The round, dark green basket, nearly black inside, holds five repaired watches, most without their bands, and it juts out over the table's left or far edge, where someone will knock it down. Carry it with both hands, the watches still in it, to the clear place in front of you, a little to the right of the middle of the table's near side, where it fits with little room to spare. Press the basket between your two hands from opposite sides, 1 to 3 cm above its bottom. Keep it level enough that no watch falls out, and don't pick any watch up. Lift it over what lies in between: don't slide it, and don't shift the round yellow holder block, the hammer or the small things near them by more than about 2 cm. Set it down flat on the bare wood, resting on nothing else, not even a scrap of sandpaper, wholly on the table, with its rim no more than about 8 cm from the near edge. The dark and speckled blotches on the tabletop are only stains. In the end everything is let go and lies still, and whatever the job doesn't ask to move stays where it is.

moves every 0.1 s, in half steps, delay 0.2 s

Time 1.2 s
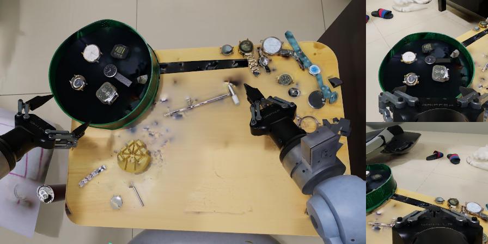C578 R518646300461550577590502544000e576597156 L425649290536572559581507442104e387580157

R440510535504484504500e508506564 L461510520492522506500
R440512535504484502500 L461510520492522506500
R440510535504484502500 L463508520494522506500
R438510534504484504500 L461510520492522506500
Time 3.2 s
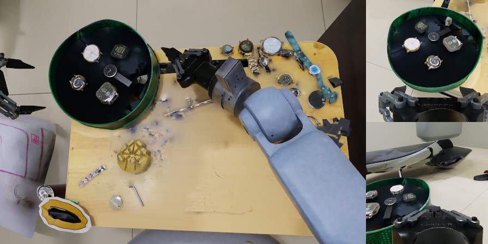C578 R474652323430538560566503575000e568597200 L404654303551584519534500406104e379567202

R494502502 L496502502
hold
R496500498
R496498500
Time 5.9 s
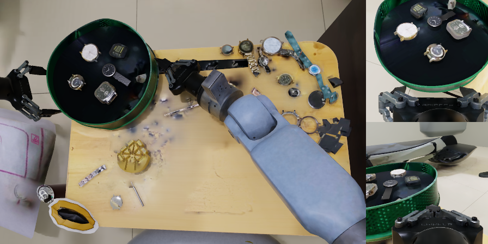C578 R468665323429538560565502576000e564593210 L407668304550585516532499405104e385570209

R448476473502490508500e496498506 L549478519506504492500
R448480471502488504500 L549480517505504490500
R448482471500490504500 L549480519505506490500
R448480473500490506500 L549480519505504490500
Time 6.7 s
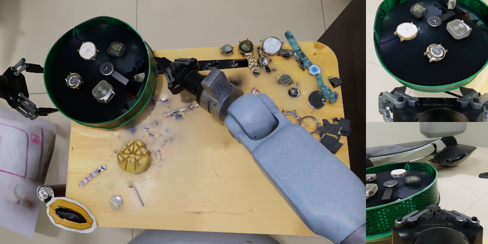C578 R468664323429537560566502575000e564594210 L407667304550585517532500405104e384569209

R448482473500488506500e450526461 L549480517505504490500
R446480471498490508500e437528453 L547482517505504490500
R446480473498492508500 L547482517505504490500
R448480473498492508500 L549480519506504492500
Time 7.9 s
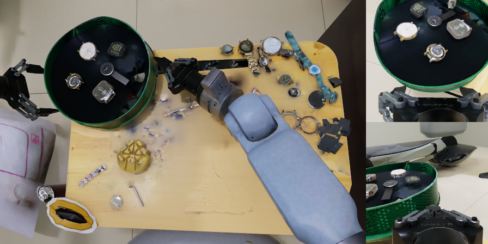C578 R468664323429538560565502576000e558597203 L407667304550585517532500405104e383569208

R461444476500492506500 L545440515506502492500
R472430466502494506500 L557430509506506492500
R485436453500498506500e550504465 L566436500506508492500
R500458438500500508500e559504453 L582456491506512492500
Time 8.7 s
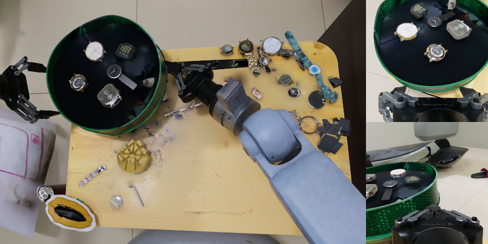C578 R478655314433538564570503571000e573598191 L416658298551585513526499404104e379567202

R508482425498502508500e541496440 L591482477504514492500
R510482425498502508500e541492442 L591482475504514492500e496498492
R506482426500502508500 L589484473504514492500e496498494
R506482426498502508500 L588484471502514492500
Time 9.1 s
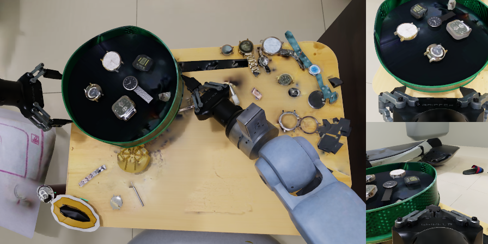C578 R489654305438538569576504565000e580597179 L426657293552585510520500402104e378567200

R510480427498502508500 L592482471502514492500
R510480429498502508500 L593482473504516492500
R510482429498502508500 L592484471504516492500
R510480431500504506500 L594484469501514490500
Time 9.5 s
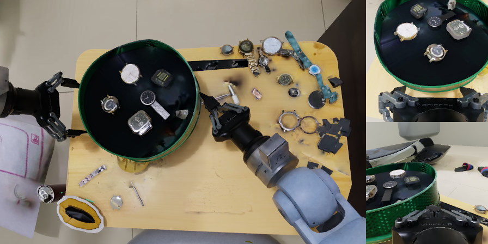C578 R500655292444538573581506559000e588593165 L436657287552585506512500401104e377567198

R514482431500504506500 L598484466501514490500
R512482431498502508500 L596484466502514492500
R514482433498504508500 L598482466502514492500
R514480435500504508500 L598482466501516490500
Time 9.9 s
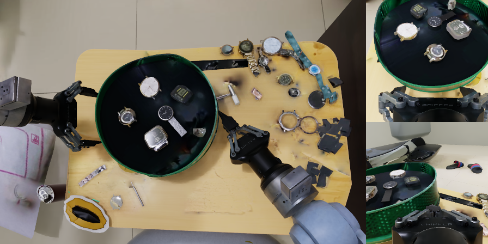C578 R511655282449539577585507553000e594588154 L447658280552585502505499400104e378568197

R514482435500504506500 L598484464501516490500
R514484435500504506500 L598482462501514490500
R514482435500504508500 L598482460501514490500
R514484437498504508500 L598482460499516490500
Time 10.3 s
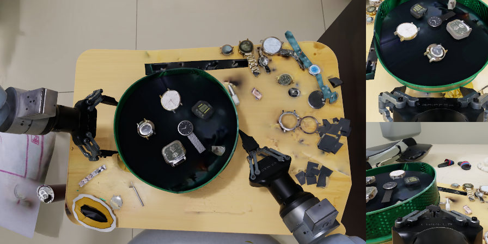C578 R522654271455539581589507546000e599581143 L457658274552585498497500400104e380570197

R514484437498504506500 L600482460499516490500
R517482439500504506500 L600480458501516490500
R515482439500504506500 L600480456501516490500
R515490441500504506500 L600488456499514490500
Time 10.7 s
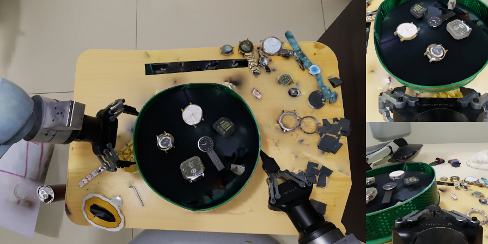C578 R531654262461539583592509539000e602575136 L467658269552585495491500400104e382573198

R515498441500504506500 L600496454499514490500
R511502445500502506500 L596498456499516490500
R492500462 L576490466499512490500
R481508479500496504500 L563500474497508490500
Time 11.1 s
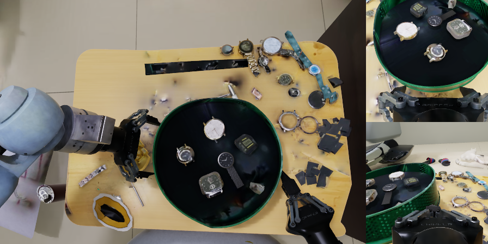C578 R540656251467540586594510532000e604569130 L477660263551585491484500401104e385576199

R475514485502496506500 L559512479499506490500
R473520486502494506500 L557518477499506490500
R465516486502492506500 L551514477497506490500
R463504490502494506500 L547502479497506490500
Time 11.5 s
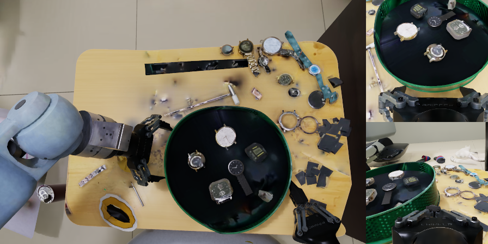C578 R544663248469540586595510530000e603569128 L481666262552585491482500402104e388578200

R459498492502492506500 L543498482497506490500
R458498494502492506500 L543500484497504490500
R458498496502492504500 L543500484498504492500
R458494496502492504500 L541496484500504492500
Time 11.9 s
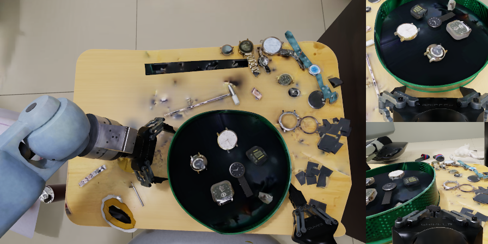C578 R545666248469541586595510529000e601570129 L482668262552585490481500402104e389579200

R460494496502492506500 L539494486500504492500
R462498494502492506500 L539496486500504492500
R464496494502492504500 L537496486498504492500
R464494494502492504500 L537492486498504492500
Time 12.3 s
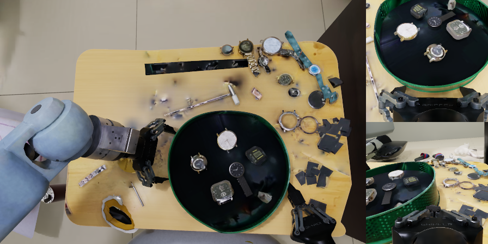C578 R544667248469540586595510529000e600572129 L482671262551585490482500402104e390580200

R463494492502492504500 L539488486499504490500
R463494492500492504500 L539486486499504490500
R463494492500492504500 L539486484500504492500
R463494492500492504500 L537484486500504492500
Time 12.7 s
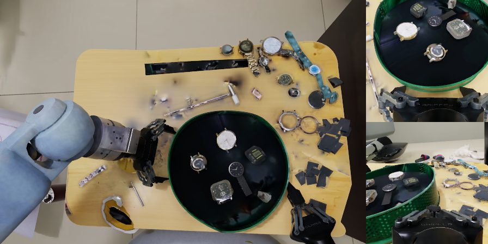C578 R544667248469540587595510529000e600572129 L482672262551585490482500402104e391580200

R463494492500492504500 L537484486498504492500
R463494492500492504500 L539484486498506492500
R463494492500492504500 L539484486500506492500
R463494492500492504500 L539484484499504490500e510510493
R463494492500492504500 L539484484499504490500
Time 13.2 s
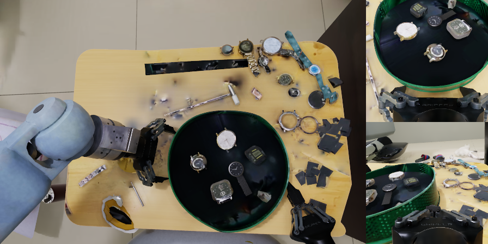C578 R544667248469540586595510530000e600572129 L481671262551585490481500402104e391580200

R473498491498494502500 L531488488500504494500
R481502491498496502500 L524492493500502496500
R489504491498498500500 L514494495
R499506490 L506496498500502498500
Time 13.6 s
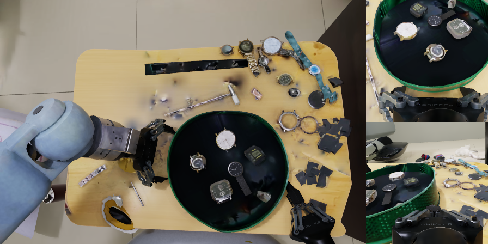C578 R544667248469540586595510530000e600572129 L481672262551585490482500402104e391580200

R509498487 L496488500
R519488487 L484480503
R524456493 L478452507
R518430497 L478428509
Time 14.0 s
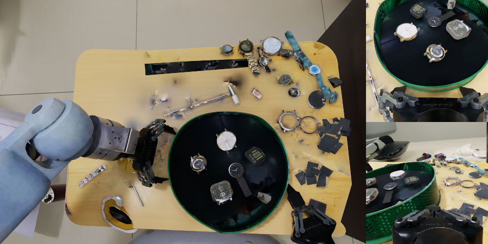C578 R546667246468541586595511531000e603569129 L481670261552585489480500402104e389579200

R512408499500502500540 L487408511
R510400497500502500540 L488400509
R506408498502500500540 L491408511
R504420498502498500540 L491420511
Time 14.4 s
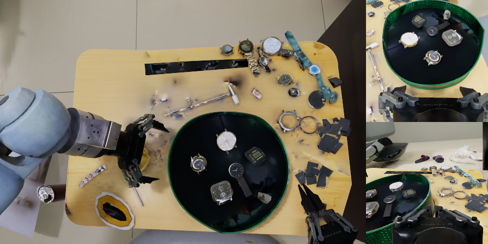C578 R550651246469541586595510530028e610559127 L477654262552585489481499402104e384574199

R502456498500500500540 L494456506
R500484500500500500540 L498484504
R502500498500500500535
R502500500500500500522
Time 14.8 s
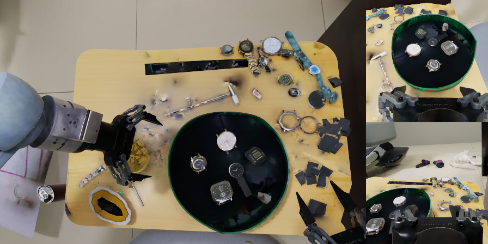C578 R550641245468540586595510530087e615551126 L476644263552585490480500402104e381571200

R502500500500500500510
hold
hold
hold
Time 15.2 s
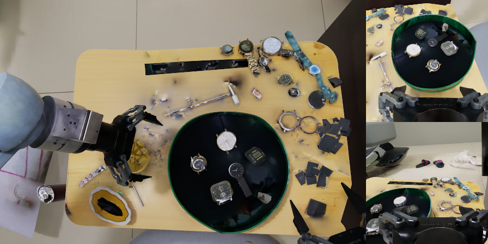C578 R550641245468540586595510530103e615550126 L476644263552585490480500402104e381571200

hold
hold
hold
hold
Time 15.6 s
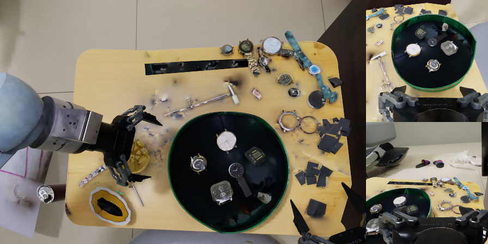C578 R550641245468540586595510530103e615550126 L476644263552585490480500402104e381571200

hold
hold
hold
hold
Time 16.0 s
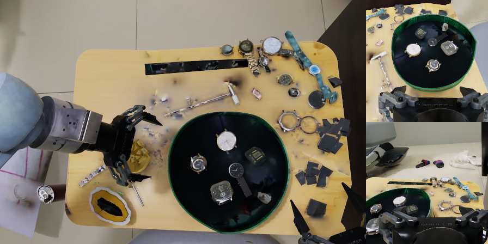C578 R550641245468540586595510530103e615550126 L476644263552585490481500402104e381571200

hold
hold
hold
hold
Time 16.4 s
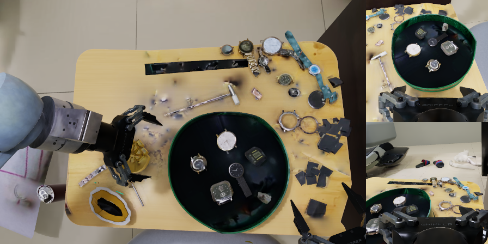C578 R550641245468540586595510530103e615550126 L476644263552585490481500402104e381571200

done
